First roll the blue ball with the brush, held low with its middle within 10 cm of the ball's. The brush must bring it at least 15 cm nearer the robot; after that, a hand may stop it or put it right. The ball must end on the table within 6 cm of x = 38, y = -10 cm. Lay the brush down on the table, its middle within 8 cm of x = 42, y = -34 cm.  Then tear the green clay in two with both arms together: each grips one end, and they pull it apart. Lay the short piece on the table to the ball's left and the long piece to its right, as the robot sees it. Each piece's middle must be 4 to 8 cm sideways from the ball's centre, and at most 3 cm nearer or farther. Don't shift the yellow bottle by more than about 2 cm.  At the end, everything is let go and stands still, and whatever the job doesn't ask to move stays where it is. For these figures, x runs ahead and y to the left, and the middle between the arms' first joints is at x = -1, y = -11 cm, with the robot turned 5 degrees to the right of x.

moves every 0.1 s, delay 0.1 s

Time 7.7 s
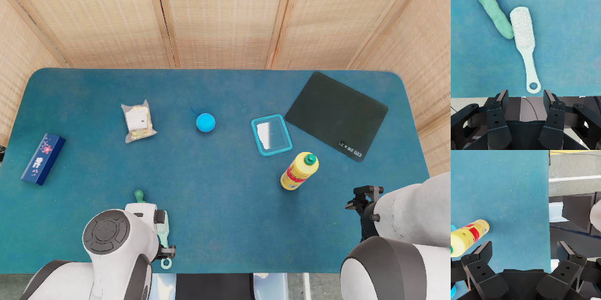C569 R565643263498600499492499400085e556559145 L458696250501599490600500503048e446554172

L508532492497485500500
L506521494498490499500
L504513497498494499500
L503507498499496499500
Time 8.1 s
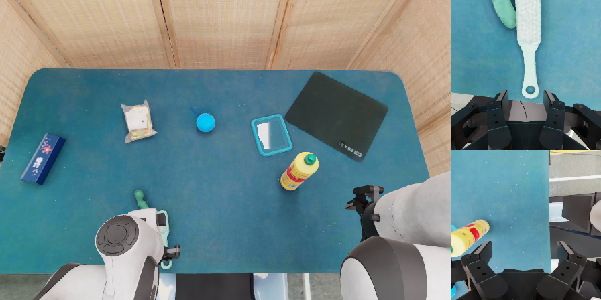C569 R565643263498600499492499400085e556559145 L459705247502599488599500516048e446552185

L503503500
L503503501
L503503500
L502503500
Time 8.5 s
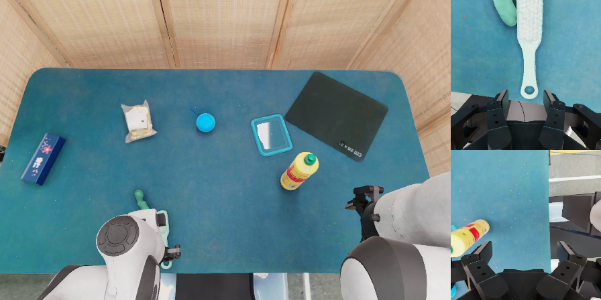C569 R565643263498600499492499400085e556559145 L460705247502599487598500518048e447552186

L501502499
hold
hold
hold
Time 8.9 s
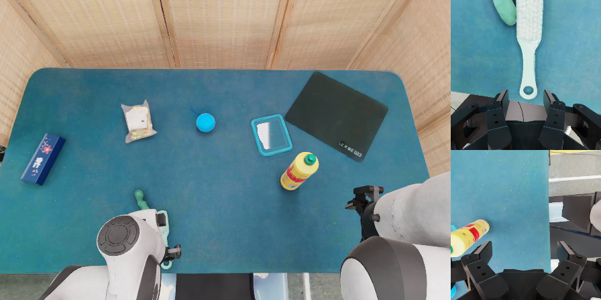C569 R565643263498600499492499400085e556559145 L460706247503599487598500519048e447552187

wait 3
L501502499
L501505498
L502506497
L502508495
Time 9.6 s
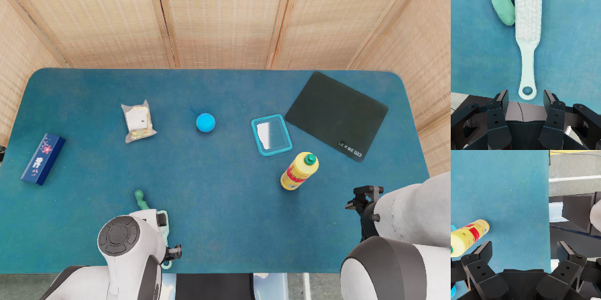C569 R565643263498600499492499400085e556559145 L460706247503599487598499519048e448552188

L502509494
L501509495e499500516
L500509496499501500495e496500519
L500510497499501500495
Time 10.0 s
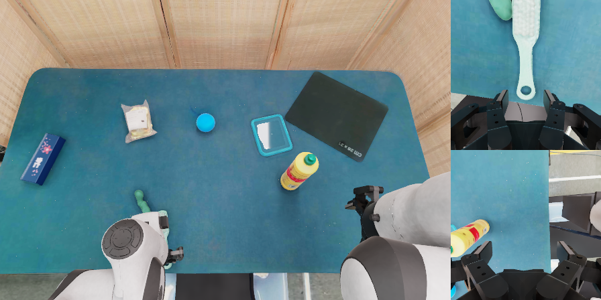C569 R565643263498600499492499400085e556559145 L461709246503599487598499519047e449552191

L500510497
L499511497
L498511498
L498509498
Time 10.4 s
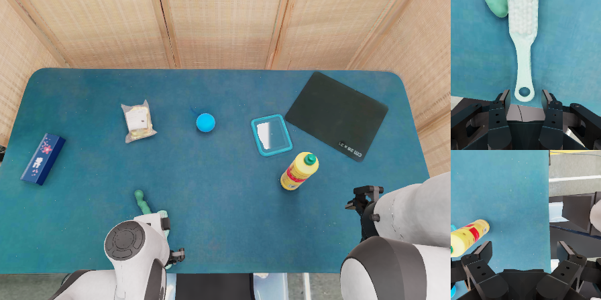C569 R565643263498600499492499400085e556559145 L462711245503599487598499518043e448552196

L498508499
L498507499
L498506500
L498505500
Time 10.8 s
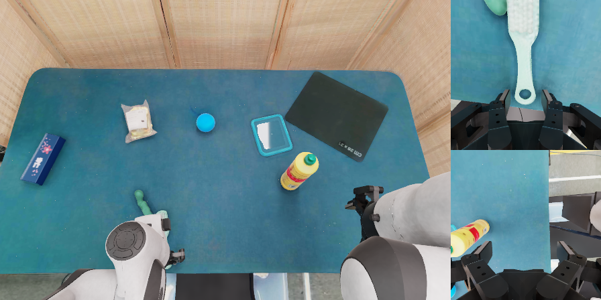C569 R565643263498600499492499400085e556559145 L462713245503599487598499517043e446552201

L499505500
L499505500
L499505500
L499505499
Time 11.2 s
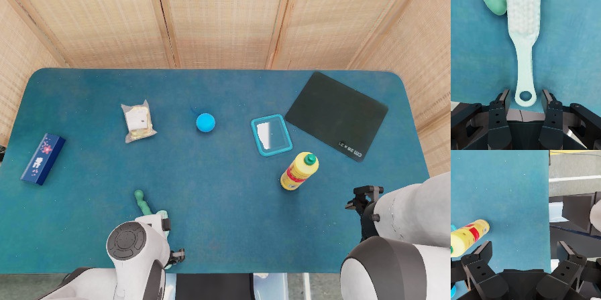C569 R565643263498600499492499400085e556559145 L462714245503599487598499517043e446552204

L499505499
L500500500500500500500
hold
hold
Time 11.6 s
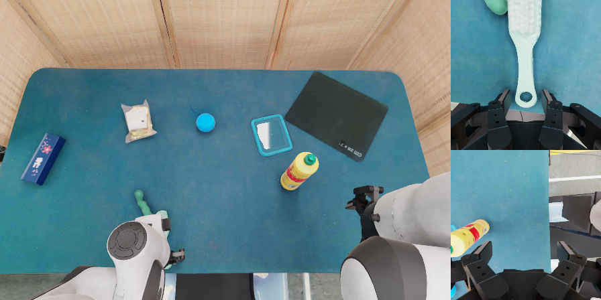C569 R565643263498600499492499400085e556559145 L461715245503599487598499518043e445553205

hold
L500499500500500500493
L500498500500500500493
L501498500500501500460
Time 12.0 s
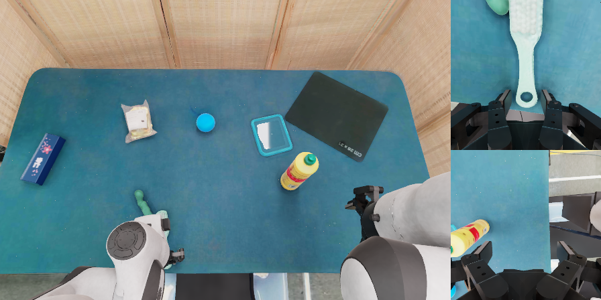C569 R565643263498600499492499400085e556559145 L461714245503599487598499518038e445553204

L501498499500501500464
L502497498499501500467e503499491
L502497497499501500472e503499492
L501497496499501500472
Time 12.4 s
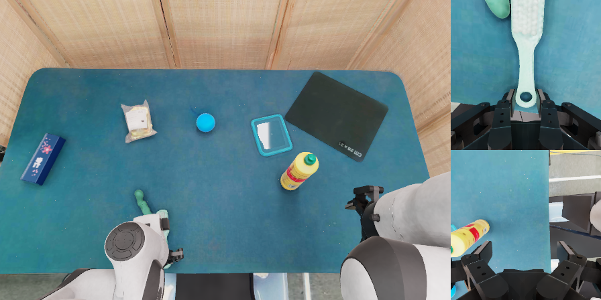C569 R565643263498600499492499400085e556559145 L461714246503599488598499518028e446552203

L499497497499500500472
L498497498
L497497499
L497497499
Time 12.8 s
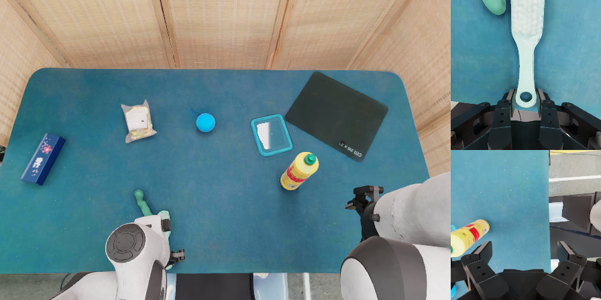C569 R565643263498600499492499400085e556559145 L462714245504599488598498518028e447552203

L497497499
L497497499
L497497500
L498498500
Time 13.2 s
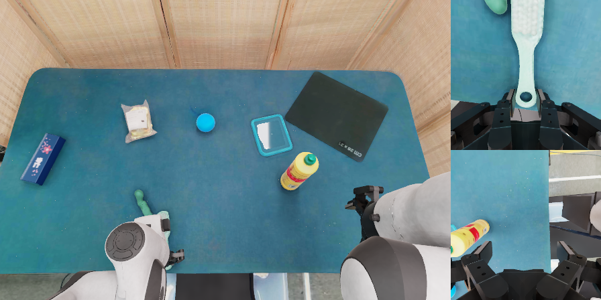C569 R565643263498600499492499400085e556559145 L462714245504599487598498518028e447552201

hold
hold
hold
L500501498
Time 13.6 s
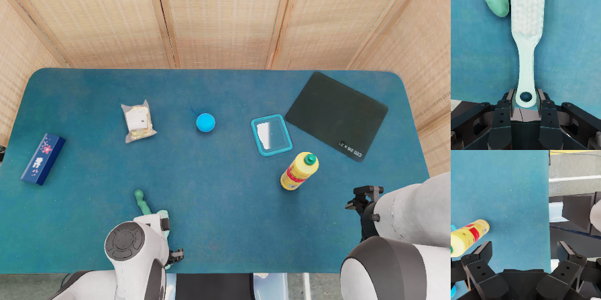C569 R565643263498600499492499400085e556559145 L461713245503599488598499518028e448552200

L500501498
L500501498
L500501498
L500501498
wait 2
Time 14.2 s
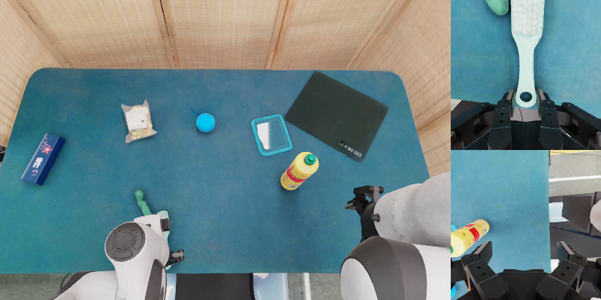C569 R565643263498600499492499400085e556559145 L461713245503599487598499518028e448552200

hold
hold
L501490504
L502479506
L502466523500506500490
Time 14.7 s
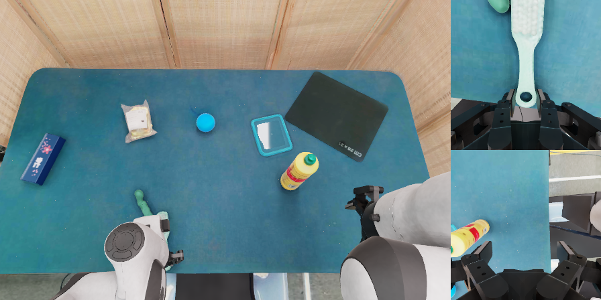C569 R565643263498600499492499400085e556559145 L461713244504599486598499518028e448552198

L503455542502513501490
L501452562503521501490
L497455574502526501490
L495463581501530501490
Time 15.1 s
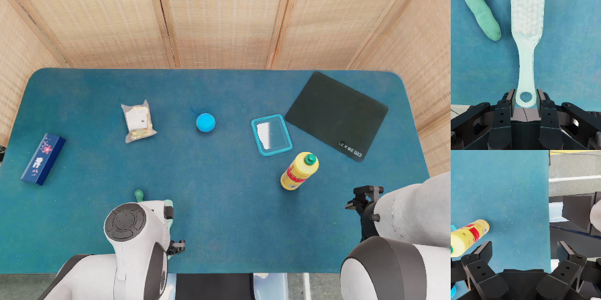C569 R565643263498600499492499400085e556559145 L462703254502599487600499505028e452552189

L495472584499531500490
L498483585498533499490
L503491586497534497490
L506499587496535496490
